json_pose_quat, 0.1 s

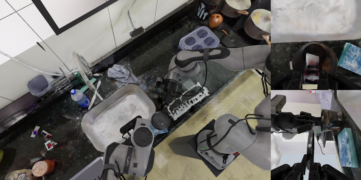R 299 -196 124, -56 82 -3, 2 -3 -100, 10. L 261 11 94, 1 0 -100, -3 -100 0, 27. Camera 254 44 1027, 25 -19 -95, -61 -80 0
{"right": {"position": [0.299, -0.196, 0.124], "rotation": [0.664, -0.686, -0.212, 0.206], "gripper": 0.010}, "left": {"position": [0.261, 0.011, 0.094], "rotation": [0.001, -1.000, 0.015, -0.007], "gripper": 0.027}}

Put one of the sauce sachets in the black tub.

{"right": {"position": [0.299, -0.196, 0.125], "rotation": [0.665, -0.686, -0.212, 0.206], "gripper": 0.000}, "left": {"position": [0.266, 0.006, 0.057], "rotation": [-0.003, -1.000, 0.013, 0.001], "gripper": 0.000}}
